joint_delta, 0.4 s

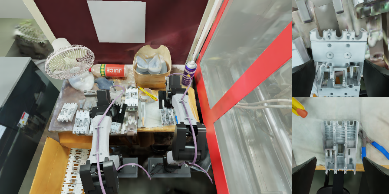R joints -1 88 62 -43 -2 -3, 313 -145 95, 36 2 -93, 3 -100 -1, 81. L joints 9 66 49 -47 12 19, 239 154 116, 44 -14 -89, -23 -97 3, 73. Camera -81 9 921, 49 -2 -87, 0 -100 2

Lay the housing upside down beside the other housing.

R500500500499500500499 L503499555462500504459
